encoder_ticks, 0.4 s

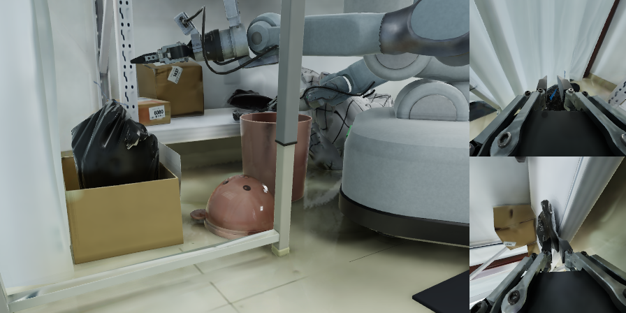R joints -99 74 15 105 109 29 -8, 371 -255 216, 91 -19 -37, -36 7 -93, 14. L joints 87 -63 -24 -121 -27 9 -39, 478 345 413, 93 33 -18, 34 -94 0, 20. Camera -10 1095 415, 32 -92 -24, -94 -33 0
924,2893,2217,3238,3284,2374,1956,14,3041,1326,1779,666,1743,2150,1605,20

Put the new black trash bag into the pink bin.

884,2868,2219,3342,3261,2407,2022,0,3041,1326,1779,666,1743,2150,1605,20
